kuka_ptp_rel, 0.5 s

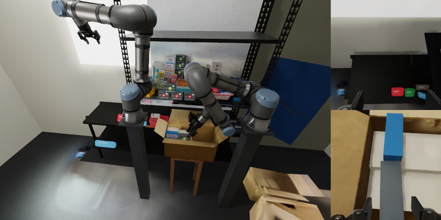R joints 6 -162 -143 65 88 3, 100 12 -198, -1 50 -87, 100 3 0, 60. L joints -16 -83 -91 -89 62 73, 382 770 412, 48 -3 -88, -3 -100 2, 87. Camera -798 95 629, 83 9 -56, 10 -99 0

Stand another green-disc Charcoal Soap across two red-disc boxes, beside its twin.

R: PTP_REL {A1 -0.28, A2 -0.49, A3 0.99, A4 -0.51, A5 0.42, A6 -0.09}
R: GRIP(20.2)
L: GRIP(87.2)
